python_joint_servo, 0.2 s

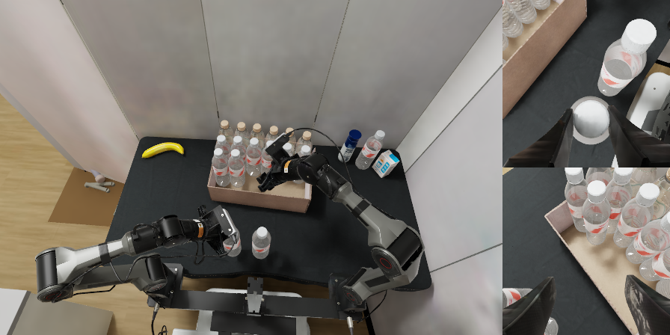R joints 43 88 -82 5 52 -7, 294 -19 288, 36 48 -80, 76 -64 -4, 61. L joints -62 52 -36 4 39 -4, 128 94 218, 33 -54 -78, -86 -52 0, 32. Camera -163 2 1057, 53 4 -85, 6 -100 0
right.servo_j([0.755, 1.539, -1.438, 0.081, 0.912, -0.128])
right.gripper.move(0.061)
left.servo_j([-1.090, 0.911, -0.625, 0.074, 0.682, -0.078])
left.gripper.move(0.032)

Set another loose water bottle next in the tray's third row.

right.servo_j([0.828, 1.287, -1.175, 0.079, 0.894, -0.127])
right.gripper.move(0.062)
left.servo_j([-1.085, 0.910, -0.624, 0.059, 0.683, -0.054])
left.gripper.move(0.000)
